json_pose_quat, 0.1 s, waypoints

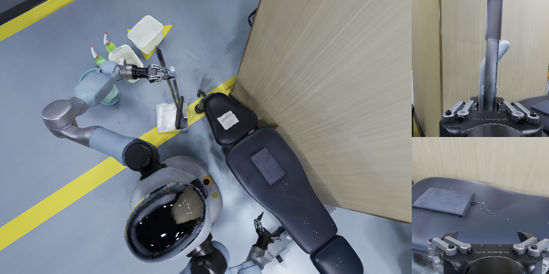R 297 -335 565, 78 21 -59, 25 -97 -2, 104. L 291 531 719, 80 -59 -7, -60 -80 1, 26. Camera 143 26 1634, 11 16 -98, 82 -57 0
{"right": {"position": [0.297, -0.335, 0.565], "rotation": [0.065, -0.885, -0.106, -0.449], "gripper": 0.104}, "left": {"position": [0.291, 0.531, 0.719], "rotation": [0.217, 0.697, -0.227, 0.645], "gripper": 0.026}}

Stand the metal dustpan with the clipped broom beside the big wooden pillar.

{"left": {"position": [0.275, 0.578, 0.739], "rotation": [0.185, 0.683, -0.184, 0.682], "gripper": 0.000}}
